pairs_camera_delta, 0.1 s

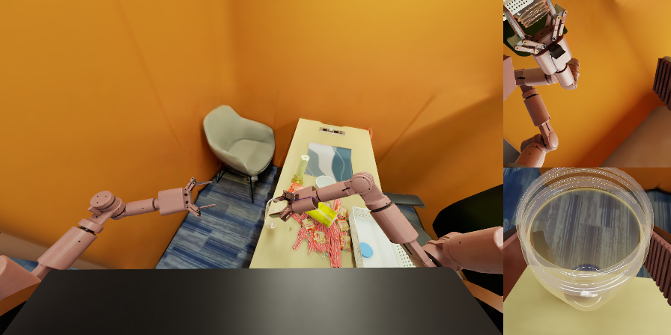R 90 170 673, -68 37 63, 24 -70 67, 64. L -142 98 609, 97 -17 15, -19 -97 14, 81. Base. Camera 795, 0 -69 -73

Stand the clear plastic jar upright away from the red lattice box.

R: position x=-10 y=+36 z=-36 rotation rx=+0.0 ry=-4.0 rz=-4.2 grip=-10 | L: position x=+0 y=+0 z=+0 rotation rx=+0.0 ry=+0.0 rz=+0.0 grip=+1 | base forward=+0 left=+0 turn_left=+0.0
